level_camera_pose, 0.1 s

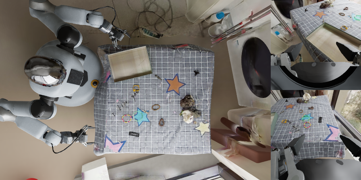R -184 1806 -329, 83 56 -4, -7 2 -100, 98. L 30 1824 296, 68 59 -45, -56 1 -83, 98. Camera 1979, 5 100 -1, 100 -5 0
R454951168583556496493502400098 L507956324568559455444501417098

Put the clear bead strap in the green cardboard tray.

R456953170582558497495502400058
